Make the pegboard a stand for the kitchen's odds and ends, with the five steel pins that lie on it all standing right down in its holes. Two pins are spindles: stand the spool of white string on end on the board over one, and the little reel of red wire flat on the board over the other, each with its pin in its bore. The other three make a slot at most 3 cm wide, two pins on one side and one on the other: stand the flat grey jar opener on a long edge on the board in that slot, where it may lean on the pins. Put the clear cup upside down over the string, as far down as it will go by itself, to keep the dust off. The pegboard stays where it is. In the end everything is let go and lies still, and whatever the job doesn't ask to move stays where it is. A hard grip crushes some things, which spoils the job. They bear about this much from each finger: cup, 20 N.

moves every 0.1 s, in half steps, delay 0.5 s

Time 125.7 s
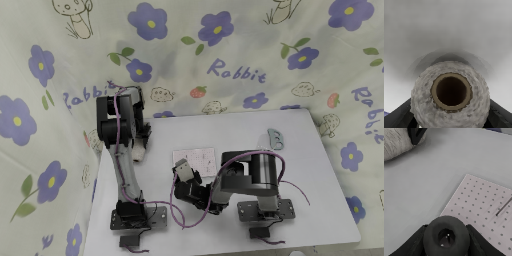C559 R481719330452547574584499554032 L438723357496588453600500492051

R512518497
R510516499
R504508498
hold
hold
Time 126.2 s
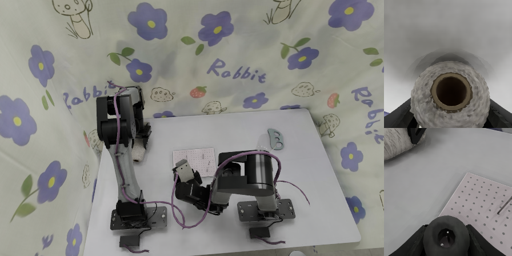C559 R481720330452546574584500554032 L438723357496588453600500492051

hold
hold
hold
R502502500500502500514 L504488500504500498500
R502502500500502500512 L510474501508498499500
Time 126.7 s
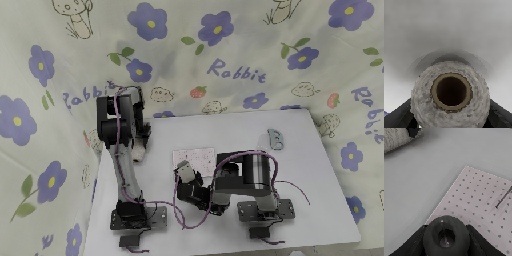C559 R482722330452547574583499555032 L438723357496588453600500492051

R506500500500502496507 L526466506522498497500
R510498501500502494500 L540466508534496496500
R514486501501502488500 L554470501542498495500
R516470501499502486500 L564474504548498495500
R518446501499500486500 L568476504550498495500
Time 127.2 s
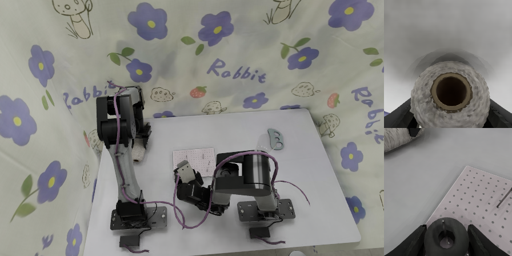C559 R482722330452548574583499555044 L438721358497589454600500493051

R520436501499500484500 L566474508552496495500
R528432502495500484500 L563474510552496495500
R534434502491500483500 L563474512552496495500
R558448506485498481506 L563474512552496495500
R574464509479496479506 L563472514555494493500
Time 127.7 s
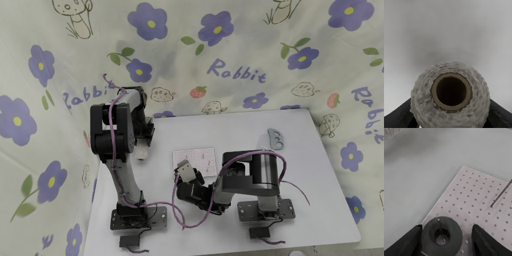C559 R484718330453550573583497555044 L446712355498597477600500493051

R590486510475496476510 L557474514552494495500
R598504506474494472507 L553474519550492495500
R586520499476490472500 L541480525542492499500
R588526496476488472506 L536480526542492499500
R588526496474488474506 L537478524544492499500
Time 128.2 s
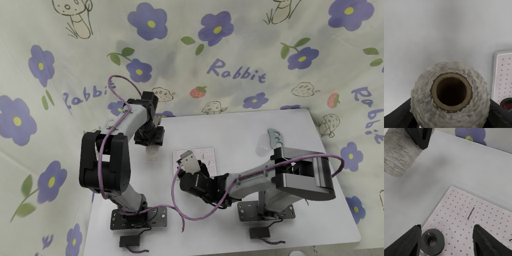C559 R492701333455554571584499554050 L460703351501600509600500493051

R580518495477488479500 L535476522544492499500
R580514495477486483506 L537470524546492499500
R580514495475484482506 L538466528550490499500
R570512494477484485500 L534470528546490499500
R566506494479482487506 L536466528548490497500
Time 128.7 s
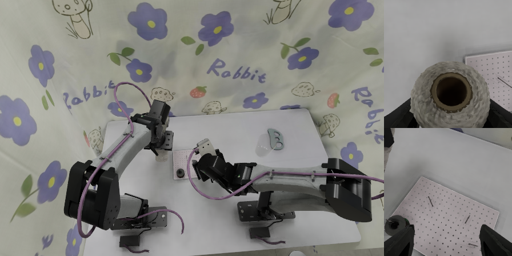C559 R507699337461565565585499552061 L468699349503596529600499493051

R560496496481480491506 L536462528550488495500
R554482503486482495500 L536462528548490495500
R552474509488482495506 L538460528549490493500
R551474511490482495506 L538458530551490493500
R557474516490484495500 L540458527551490491500
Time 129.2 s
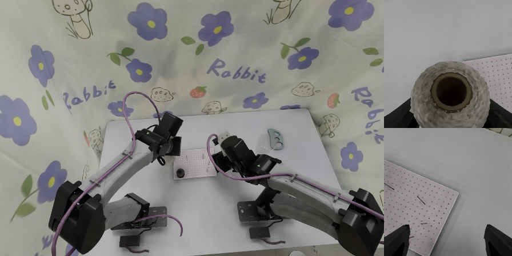C559 R524701341468576557586499551069 L475694347503587548600501492051

R559478514488486493512 L539460524549492489500
R559480514488488493512 L538460526549492487500
R559478516488488493506 L539462524549492487500
R536480508492488496500 L530466526541492487500
R540480508492488496500 L526472526539492486500
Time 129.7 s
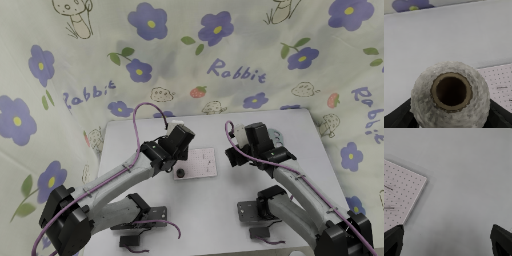C559 R541699347473581552588499547077 L482690346505575565600502491051

R546480509490492495500 L525478524537492484500
R563482516488496495500 L527484518537496484500
R545482511492494496500 L523482517531496486500
R531482510494496500500 L519484519529496488500
R523482509496498502500 L515484519525496488500
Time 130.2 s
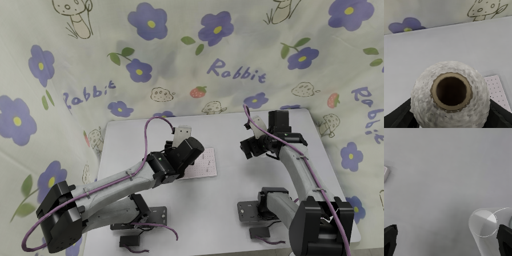C559 R554698351479587545589498546089 L488687346507563578599502490051

R525482512496502504500 L513492515523498491500
R523482511496502504500 L511494513520498493500
R515482509498502504500 L511492513518498493500
R508482506 L511490513516498493500
R500484502 L507492510514498497500
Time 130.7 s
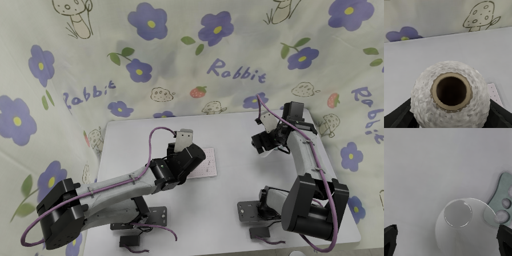C559 R566697355484590540591497542089 L490689346509554583599500489051

R494484500 L505498508514498499500
R490486497500496504500 L504502506512498501500
R490486497 L504506504512498501500
R490486497 L504502506512498499500
R492486498 L505496508512498497500
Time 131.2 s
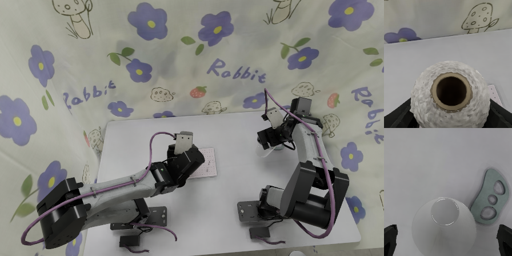C559 R572697357487591539592497538089 L490691346510552585599499488051

R492486499 L505490510512496497500
R492490499 L507486512512496495500
R494494498 L507486512512496495500
R496498498 L507486512512496495500
L509488511512498495500
